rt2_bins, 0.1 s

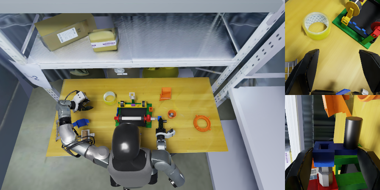R 250 -178 108, 98 -6 -18, -18 -8 -98, 55. L 328 275 198, 37 -64 -67, -82 -57 10, 55. Camera -82 -38 1116, 46 -2 -89, 0 -100 2

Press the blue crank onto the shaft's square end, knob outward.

0 128 128 128 128 128 128 210 128 128 128 128 128 128 86
